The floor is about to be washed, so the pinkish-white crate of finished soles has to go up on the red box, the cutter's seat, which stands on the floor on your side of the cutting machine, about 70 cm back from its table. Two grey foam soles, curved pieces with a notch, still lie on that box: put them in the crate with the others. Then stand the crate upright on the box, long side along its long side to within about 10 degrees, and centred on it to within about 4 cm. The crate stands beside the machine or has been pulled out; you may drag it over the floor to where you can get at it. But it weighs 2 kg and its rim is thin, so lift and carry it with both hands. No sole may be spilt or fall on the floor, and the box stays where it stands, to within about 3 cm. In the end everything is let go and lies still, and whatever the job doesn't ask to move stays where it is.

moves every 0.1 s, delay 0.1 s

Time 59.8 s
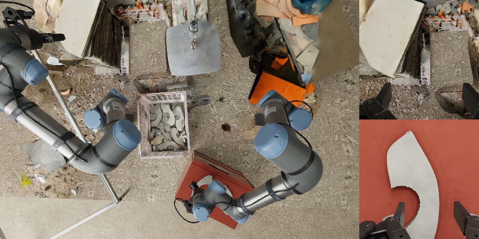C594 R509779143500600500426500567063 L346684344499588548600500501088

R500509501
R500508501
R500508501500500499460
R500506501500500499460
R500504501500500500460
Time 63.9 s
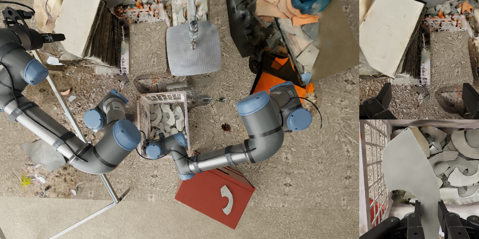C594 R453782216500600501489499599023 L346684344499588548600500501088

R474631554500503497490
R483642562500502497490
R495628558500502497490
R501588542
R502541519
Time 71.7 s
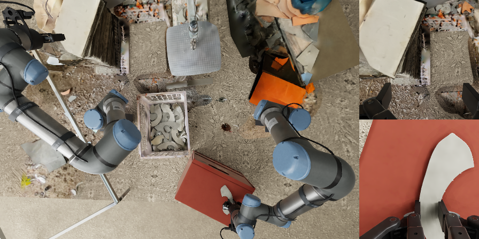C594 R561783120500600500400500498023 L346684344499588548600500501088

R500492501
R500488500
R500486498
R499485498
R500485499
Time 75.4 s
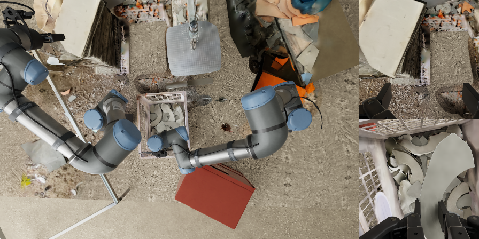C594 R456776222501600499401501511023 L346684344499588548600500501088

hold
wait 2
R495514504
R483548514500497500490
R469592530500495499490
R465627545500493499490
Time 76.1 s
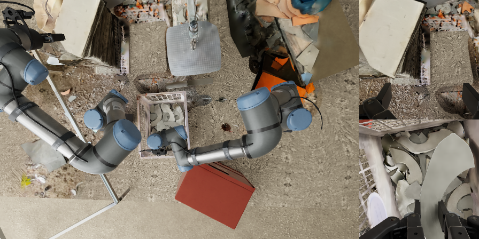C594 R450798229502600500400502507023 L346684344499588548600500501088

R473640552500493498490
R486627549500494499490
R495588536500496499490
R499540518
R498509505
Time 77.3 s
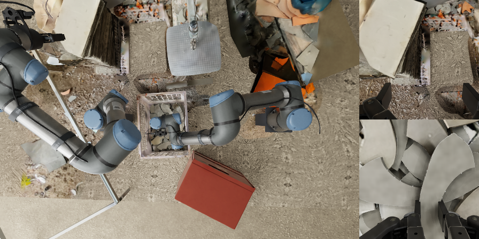C594 R445840245503600500400503500023 L346684344499588548600500501088

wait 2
R500497500500500500539
R500494500500500500539
R500494500500500500539
R500497500500500500529
R500499500500500500516
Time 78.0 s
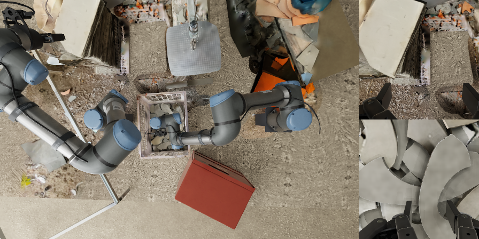C594 R445839245503600500400503500059 L346684344499588548600500501088

hold
hold
hold
R498485489500495501500
R497450462499484502500
R500405427498470503500
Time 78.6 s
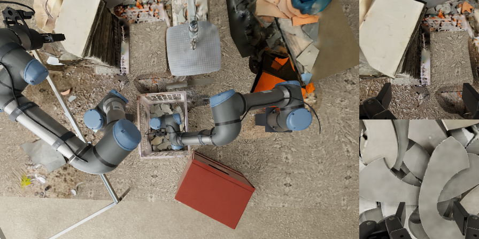C594 R445833241503600500400503493062 L346684344499588548600500501088

R511372403497459504500
R511411434498472503500
R520414438498472503500
R525421444499473503500
R528418442499472503500
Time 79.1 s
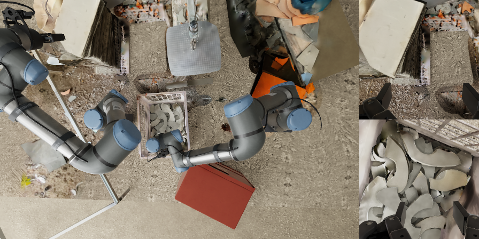C594 R451786207498600497417497445062 L346684344499588548600500501088

R514462474500487501500
R504492493
hold
hold
hold
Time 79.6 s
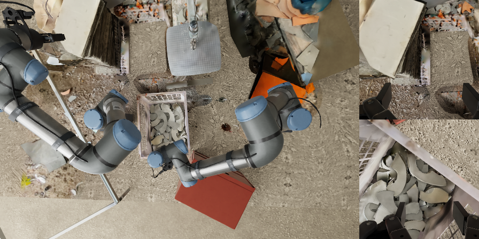C594 R454777200498600496424496436062 L346684344499588548600500501088

hold
R500501498500498500500
R501501497500493500500
R502501494500486501500
R504501491501479501500
R506501488502474500500
R507500487502470500500
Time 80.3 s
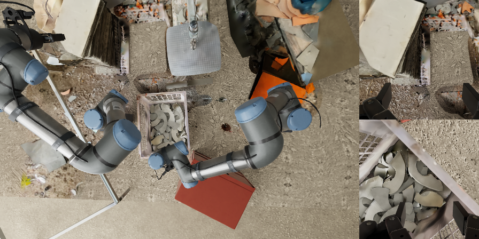C594 R455777196498600497445497417062 L346684344499588548600500501088

R507500486502468500500
R507502487502467500500
R507502487502468500500
R507501488502470500500
R507501489501475499500
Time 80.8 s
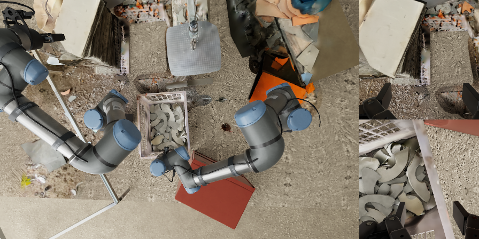C594 R458778190499600499492499400062 L346684344499588548600500501088

R506502493501481499500
R503501495501488499500
R501501498501494500500
hold
hold
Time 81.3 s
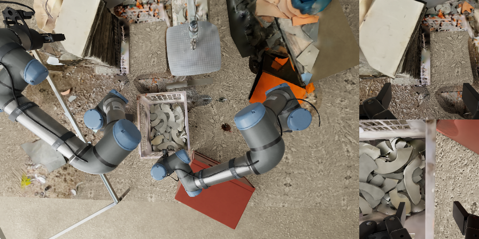C594 R459778188500600500506500400062 L346684344499588548600500501088

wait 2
L501502501
L506508505499503500500
L513517510498507500500
L521526515496512500500
L529535518495515500500
L539543519494518501500
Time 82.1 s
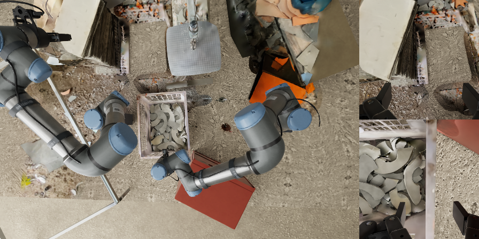C594 R459778188500600500506500400062 L353692348505590544599500489088

L549551519493520501500
L559557516492523502500
L568563511492525503500
L576568502492527504500
L582571492492528505500
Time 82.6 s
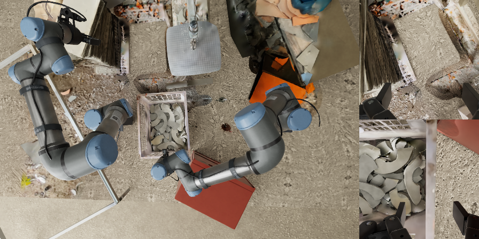C594 R459778189500600500506500400062 L384721353515595527587501450088

L584573481491529505500
L585574470492530506500
L582573458493530507500
L577570448494530508500
L568566439494529508500
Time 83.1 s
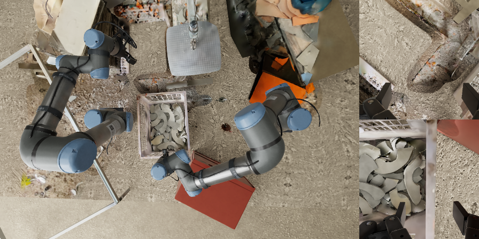C594 R459778189500600500506500400062 L418751338514598511558501419088

L558562434495528508500
L547557432496526507500
L536551433497524507500
L526543437498521507500
L518536445498518506500
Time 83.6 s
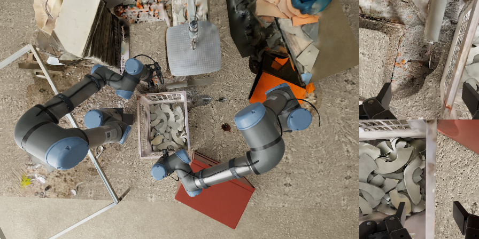C594 R459778189500600500506500400062 L439778305503600501518500402088

L512528455499515505500
L507521466499511503500
L503512479500507502500
L501506491
L500502498
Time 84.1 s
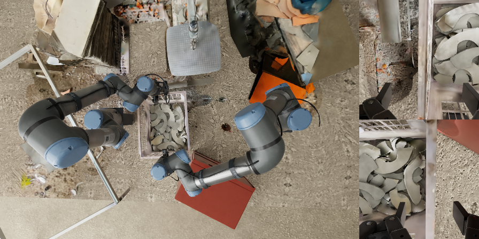C594 R459778189500600500506500400062 L441785293499600500505500400088

hold
hold
hold
R500505500 L500505500500500500488
R500511500 L500511500500500500488
R500516500500500500493 L500515500500500500476
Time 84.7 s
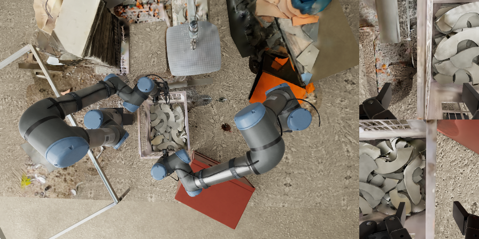C594 R459780188499600500506500400062 L441787293499600500505500400076

R501519501500500500493 L500515500500500500486
R501518501500500500488 L500515500500500500477
R501518501500500499495 L500515500500500500488
R501518500500500499488 L500516500500500500480
R500518500500500499493 L499515500500500500490
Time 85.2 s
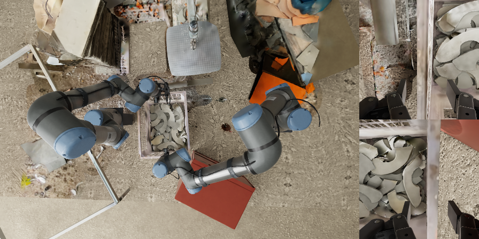C594 R459787189500600500506500400046 L441794294500600500505500400048

R500517500500500500485 L499515500500500500483
R501517500500500500492 L500514500500500500491
R501513500500500500493 L500510500500500500492
R501512500500500500492 L500509500500500500491
R501512500501500499492 L500508500500500500492
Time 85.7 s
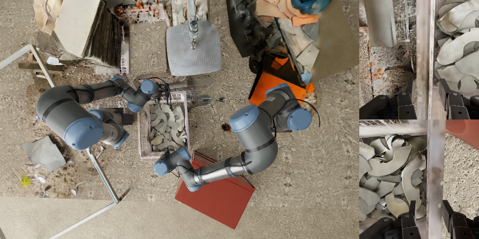C594 R459792189499600500506500400031 L441799293500600500505500400032

R501513500500500499492 L500510500500500500492
R500509500500500499488 L500506500500500500488
R500504499500500500489 L500502500500500500489
R501502500501500500481 L500499500500500500481
R501502500501500500491 L500498500500500500491
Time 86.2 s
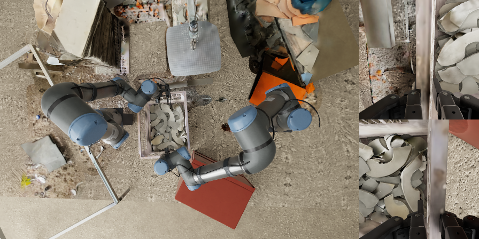C594 R459794189499600500506500400016 L441801293499600500505500400016

R501501499500500500484 L500498500500500500484
R501500500500500500492 L500498502500500500490
R501500500500500500492 L500498502500500500490
R501499500500500499492 L500497502500500500490
R500497500 L501495502
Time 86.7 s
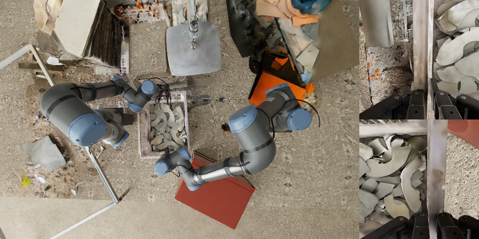C594 R459794189500600500506500400008 L441801293499600500505500400011

R500494500 L501493502
R499490499 L500490501
R499485499 L500487501
R498481499 L500485500
R497480498 L500485500
